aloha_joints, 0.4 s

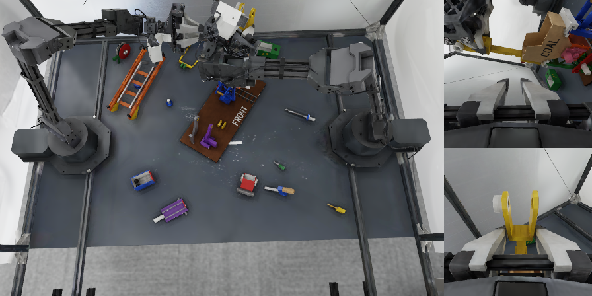R joints -11 30 -23 -70 109 107, 244 -77 288, 81 -51 -28, -54 -84 -2, 38. L joints 54 18 21 76 -65 31, 286 40 219, -14 -99 -6, -20 8 -98, 19. Camera -319 -13 968, 30 1 -95, -2 -100 -1
[0.948, 0.322, 0.364, 1.327, -1.138, 0.538, 0.31, -0.188, 0.526, -0.395, -1.227, 1.905, 1.864, 0.61]

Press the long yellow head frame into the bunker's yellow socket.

[0.948, 0.322, 0.364, 1.327, -1.138, 0.538, 0.30, -0.188, 0.553, -0.389, -1.224, 1.902, 1.877, 0.00]
